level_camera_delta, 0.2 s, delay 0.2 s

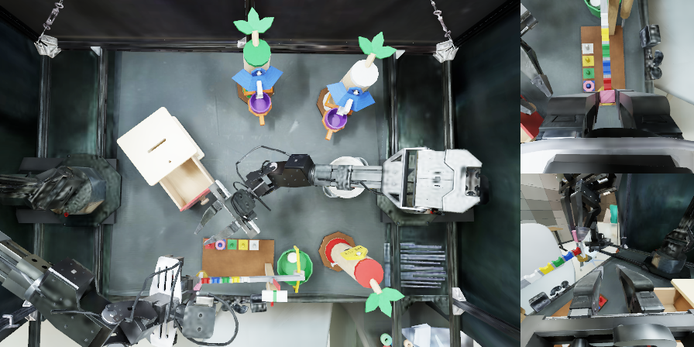R -107 661 -105, -77 0 -64, -64 1 77, 24. L -112 608 -197, 44 90 -5, -7 -2 -100, 13. Camera 852, 3 100 6, 100 -3 0

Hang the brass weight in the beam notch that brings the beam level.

R500500500500500500501 L508502499500500500487
